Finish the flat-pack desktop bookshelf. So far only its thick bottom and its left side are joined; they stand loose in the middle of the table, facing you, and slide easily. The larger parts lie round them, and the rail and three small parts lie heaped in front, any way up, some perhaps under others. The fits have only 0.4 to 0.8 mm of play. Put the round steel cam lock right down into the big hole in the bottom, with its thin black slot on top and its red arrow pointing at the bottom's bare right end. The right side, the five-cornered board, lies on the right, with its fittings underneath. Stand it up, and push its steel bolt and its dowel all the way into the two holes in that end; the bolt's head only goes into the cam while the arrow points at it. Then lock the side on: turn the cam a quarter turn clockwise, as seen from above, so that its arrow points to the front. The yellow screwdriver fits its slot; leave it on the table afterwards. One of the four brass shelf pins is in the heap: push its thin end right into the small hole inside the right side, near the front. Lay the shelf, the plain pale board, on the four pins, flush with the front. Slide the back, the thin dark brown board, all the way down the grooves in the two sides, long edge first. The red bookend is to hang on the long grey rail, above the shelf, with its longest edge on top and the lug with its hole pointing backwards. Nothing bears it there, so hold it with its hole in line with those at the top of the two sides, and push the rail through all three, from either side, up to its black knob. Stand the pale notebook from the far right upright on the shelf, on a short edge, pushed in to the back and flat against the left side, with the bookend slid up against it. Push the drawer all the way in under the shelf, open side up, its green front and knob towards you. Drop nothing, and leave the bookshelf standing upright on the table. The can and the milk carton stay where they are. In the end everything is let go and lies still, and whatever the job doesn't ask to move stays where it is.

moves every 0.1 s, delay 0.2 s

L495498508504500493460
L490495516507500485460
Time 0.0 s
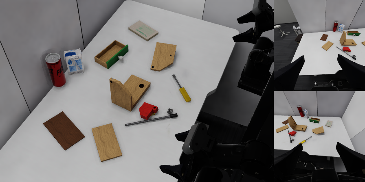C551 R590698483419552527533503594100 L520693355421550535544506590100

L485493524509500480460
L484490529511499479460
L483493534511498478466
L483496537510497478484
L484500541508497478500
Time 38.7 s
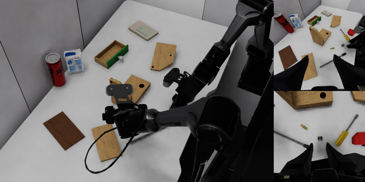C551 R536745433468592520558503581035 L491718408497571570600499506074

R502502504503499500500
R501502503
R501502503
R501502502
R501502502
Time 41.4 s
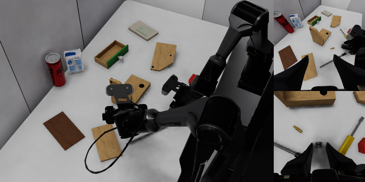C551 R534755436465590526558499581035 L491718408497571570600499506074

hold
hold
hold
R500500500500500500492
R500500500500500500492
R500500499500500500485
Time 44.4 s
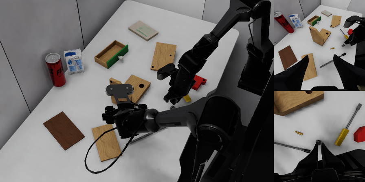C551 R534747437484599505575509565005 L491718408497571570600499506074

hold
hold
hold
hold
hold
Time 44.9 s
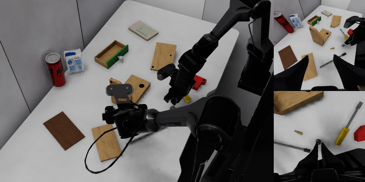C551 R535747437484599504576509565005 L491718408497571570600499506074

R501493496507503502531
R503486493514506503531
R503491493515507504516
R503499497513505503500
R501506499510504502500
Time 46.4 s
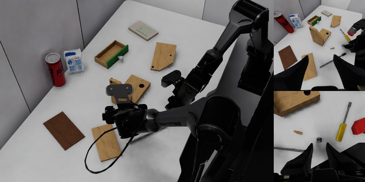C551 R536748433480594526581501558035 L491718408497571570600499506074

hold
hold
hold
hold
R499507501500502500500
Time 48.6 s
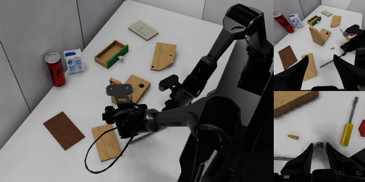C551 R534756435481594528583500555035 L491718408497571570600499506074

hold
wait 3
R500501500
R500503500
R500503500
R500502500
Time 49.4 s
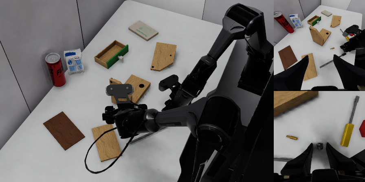C551 R534756436481594528583500555035 L491718408497571570600499506074

R500502500
R500502500
R500502500
R500502500
R500502500
R500502500
R500502500
hold
hold
hold
hold
R501501500
R501499500
hold
R501498500
R500498500
R500498500
R500498500
R500498500
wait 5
R500499500500500499494
R500499500500500499494
R500499499500500500488
R500499499500500500488
R500499499500500500488
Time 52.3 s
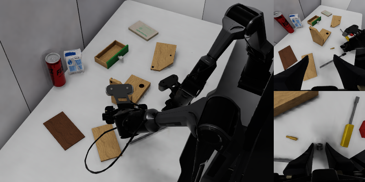C551 R534756436482594528583500555025 L491718408497571570600499506074

R500499499500500500489
R500499499500500500494
R500499499500500500494
R501499500500500500494
R500499500500500500504
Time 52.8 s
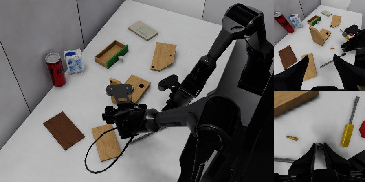C551 R534756436482594528583500555020 L491718408497571570600499506074

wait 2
R500497499
R500494499
R500495499
R499496499
R499496499
R499496499
R499496499
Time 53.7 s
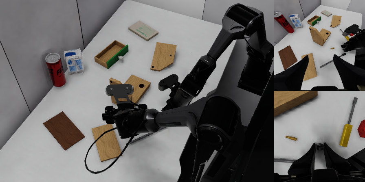C551 R534756436482594529584499555020 L491718408497571570600499506074

R499496499
R499497499
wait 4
R500498500494503497500
R500496499488506493500
R500496499483509491500
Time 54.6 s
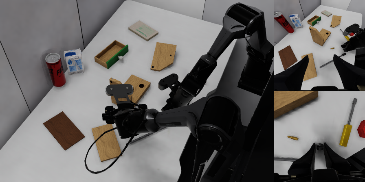C551 R534755436482595527583500555020 L491718408497571570600499506074

R499498498481510491500
R499500497481510492500
R497500496481510493500
R496500495480510494500
R496499495479510494500
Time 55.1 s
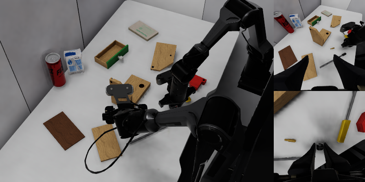C551 R536754436500600506591497542020 L491718408497571570600499506074

R496499495479510495500
R497500497480511495500
R499502498480511496500
R499502498480511496500
R499502498480511497500
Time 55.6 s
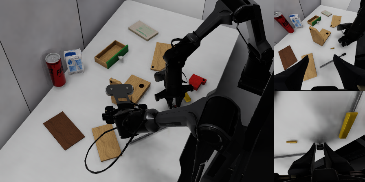C551 R535753435508597477596499529020 L491718408497571570600499506074

R498501498480511497500
R498502499480512498500
R498502499480512498500
R499503500480512498500
R499504500480512498500
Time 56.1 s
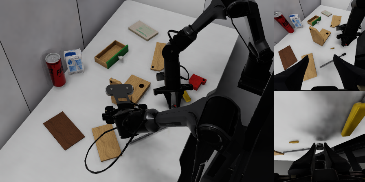C551 R535752434506586449599501514020 L491718408497571570600499506074

R501506500487508498500
R503506499493504498500
R504505500498502498500
R505506500499501497500
R505506500500500497500
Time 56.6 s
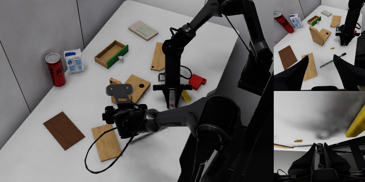C551 R533752433500576435600504504020 L491718408497571570600499506074

R505506500500500497500
R504505500
R503503501
R502502500
hold
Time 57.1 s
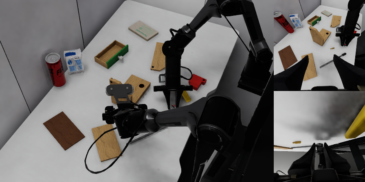C551 R534753433501576435600502504020 L491718408497571570600499506074

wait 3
R500502500
R500504500
R499506500
R499507500
R498504500
R498502500
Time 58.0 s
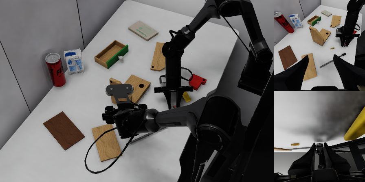C551 R535755433503575434600500504020 L491718408497571570600499506074

R497501501
R497501501
R497501501
R497501501
R497501501
R498501501
R498501501
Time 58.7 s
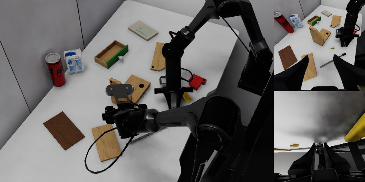C551 R535755433503575434600500504020 L491718408497571570600499506074

hold
hold
R499501501501500501514
R499501501501500501514
R499501501500500500509
hold
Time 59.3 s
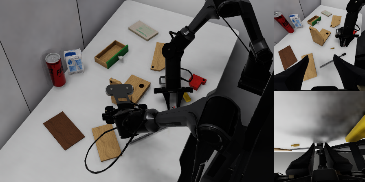C551 R534755433501575434600501503032 L491718408497571570600499506074

hold
hold
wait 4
R502490506 L500500500500500500525
R502480513 L500500500500500500525
R502477512505496502500 L500500500500500500512
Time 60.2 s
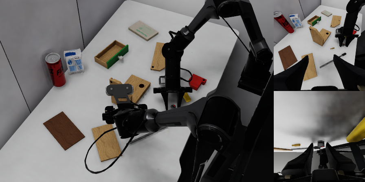C551 R534755434502575434600501504033 L491718408497571570600499506092

R502476507509493504500
R500481501513490506500
R500484498515488506500
R499487497516487507500
R498488497516487508500
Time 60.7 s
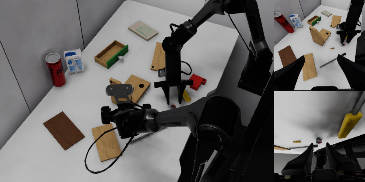C551 R535750438506584445599503516033 L491718408497571570600499506099

R497489497516487509500 L497506511499507500500
R496489497517488510500 L494512522498514501500
R495489497517488510500 L493516530498519501500
R494489497516488510500 L494518532498522501500
R494488496516488510500 L494518532498523501500
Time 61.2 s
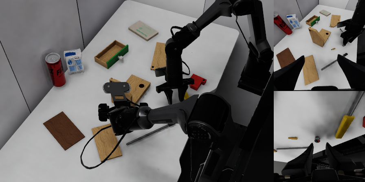C551 R537749437508595469592505538033 L489721414504572570600499496099

R495488496516488511500 L494518531498523501500
R496489496510492508500 L498512520499516501500
R496489497509493507500 L499511518499515501500
R496489497509493507500 L499510518498515501500
R497489497510493506500 L498511519498515501500
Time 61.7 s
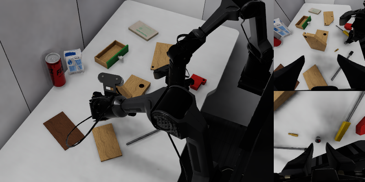C551 R536748437502599489584504554033 L485728425520572566596500471099

R499490497506495505500 L501508511498510501500
R499490497505496504500 L502507509499509500500
R499491497504497503500 L501506509499508500500
R499491497504497503500 L501505509499508500500
R499491497504497503500 L502505508499508501500
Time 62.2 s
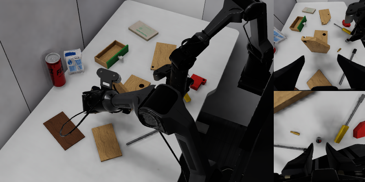C551 R535747437498600500579502562033 L483731431529573562591500458099

R499492497504497503500 L502504507499507501500
R500492497504498503500 L502505507498507500500
R500492497503498503500 L501505507498507500500
R500493497503499503500 L502504505499506500500
R499493497 L503502502499504500500
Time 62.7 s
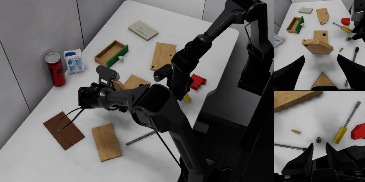C551 R535746437495600506575500566033 L482733435533574559587500451099

R500494497 L503501501
R500494498 L504501500
R500494498 L504500500
R499494498 L504501500
R499495498 L503500500
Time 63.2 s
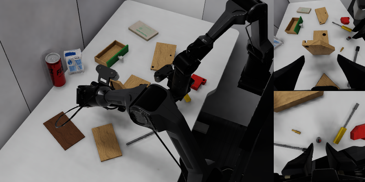C551 R535746437494599508575499566033 L482734435534574558586500449099

R499496499
R499497499
hold
hold
hold
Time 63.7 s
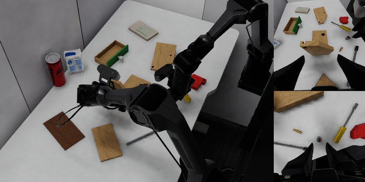C551 R535745436493599508575500566033 L483734435535574557585500448099

hold
R499508501498499498500 L502507505
R499515502498499497500 L504512508
R499518502497499497500 L505514510
R499520501497500497500 L503513510
R500520500 L502511509
R501518500 L501510508
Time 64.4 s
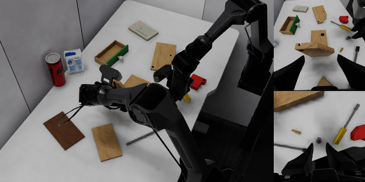C551 R534748437495600507574500567034 L485737437536575556584499447099

R501517501 L501510507
R501514501 L501508505
R502514501 L501507505
R502515501 L501508506
R502515501 L501508506
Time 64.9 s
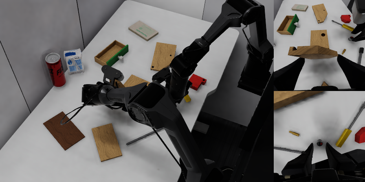C551 R534751437495600506574500567034 L486740440536575556585499447099

R502513501 L500506504
R502510501 L499504502
R502508501 L499503502
R502508501 L499503502
R502508501 L499503501
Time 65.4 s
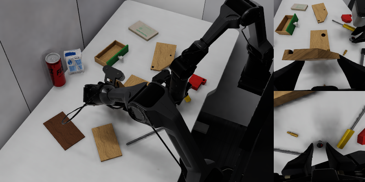C551 R534753437495600506574500567034 L487741441536575556585499447099

R502508501 L499502501
R502506501
R502504500
hold
hold
